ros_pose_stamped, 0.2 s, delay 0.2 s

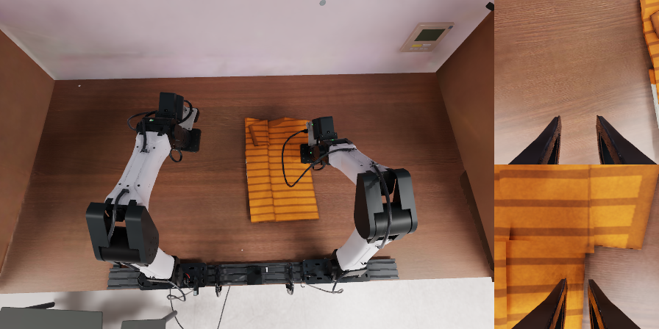R 395 -212 25, 35 3 -94, 5 -100 -2, 20. L 399 189 145, 33 -14 -93, -18 -98 8, 32. Camera 27 30 901, 36 -2 -93, -3 -100 1
right_pose: {position: {x: 0.3952, y: -0.2115, z: 0.0249}, orientation: {x: -0.984, y: -0.023, z: -0.176, w: 0.014}}
right_gripper: {position: 0.0200}
left_pose: {position: {x: 0.3987, y: 0.1889, z: 0.1449}, orientation: {x: 0.980, y: -0.082, z: 0.172, w: 0.054}}
left_gripper: {position: 0.0317}

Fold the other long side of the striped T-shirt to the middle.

right_pose: {position: {x: 0.3897, y: -0.2120, z: 0.0203}, orientation: {x: -0.985, y: -0.023, z: -0.169, w: 0.013}}
right_gripper: {position: 0.0123}
left_pose: {position: {x: 0.3987, y: 0.1889, z: 0.1447}, orientation: {x: 0.980, y: -0.082, z: 0.171, w: 0.054}}
left_gripper: {position: 0.0321}
